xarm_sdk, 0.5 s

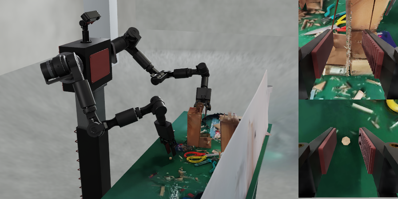R 503 -120 45, 15 31 -94, 90 -43 0, 31. L 608 178 160, 12 -86 -50, -99 -16 2, 39. Camera 932 -1678 948, -32 88 -34, 94 34 0
right.set_servo_cartesian([502.5, -120.5, 44.8, 179.7, -20.4, 64.5])
right.set_gripper_position(308)
left.set_servo_cartesian([607.6, 177.9, 160.2, 177.2, -59.9, -78.5])
left.set_gripper_position(388)

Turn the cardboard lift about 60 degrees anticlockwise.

right.set_servo_cartesian([502.0, -120.2, 27.2, 179.9, -20.3, 64.5])
right.set_gripper_position(315)
left.set_servo_cartesian([611.2, 154.3, 145.6, 177.2, -59.9, -78.5])
left.set_gripper_position(248)
